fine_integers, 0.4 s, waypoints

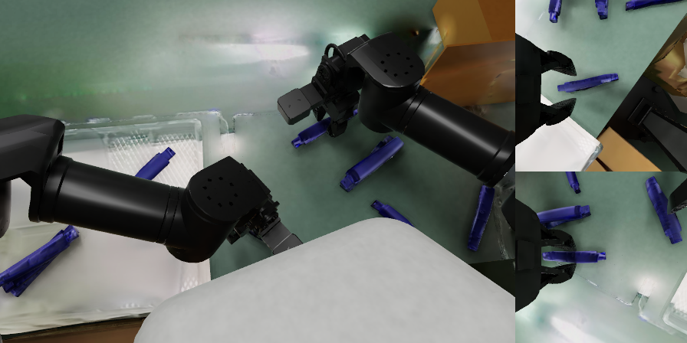R 491 -177 42, 0 1 -100, 92 40 0, 32. L 290 17 47, 0 -1 -100, -55 83 -1, 57. Camera 144 21 869, 30 -4 -95, -13 -99 0
49086,-17727,4175,-17223,-26226,-113,3193,29049,1723,4679,9026,-30056,105,5656

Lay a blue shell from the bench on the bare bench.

45638,-15304,4851,-10717,-29566,-67,0,32538,7520,5314,3690,-31177,58,5846
